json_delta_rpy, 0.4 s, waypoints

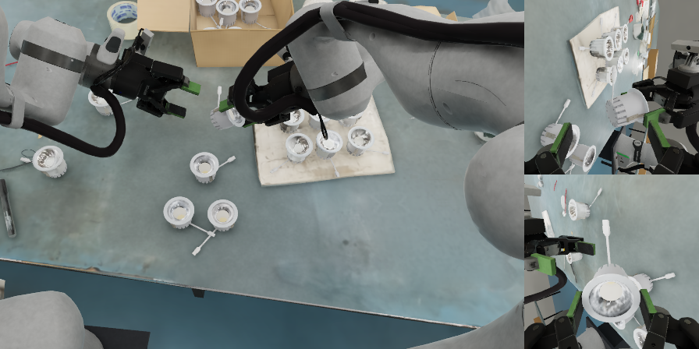R 508 50 167, -2 76 -65, 9 -64 -76, 65. L 532 142 159, 0 -92 -40, 1 -40 92, 86. Camera 4 -1 888, 46 -3 -89, 9 -99 7

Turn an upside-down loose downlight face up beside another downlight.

{"right": {"position": {"x": 21.3, "y": 90.8, "z": -20.9}, "rotation": {"roll": -30.8, "pitch": -1.4, "yaw": 2.4}, "grip": 0.30}, "left": {"position": {"x": 27.8, "y": 114.8, "z": -19.5}, "rotation": {"roll": 32.4, "pitch": 1.7, "yaw": 3.4}}}
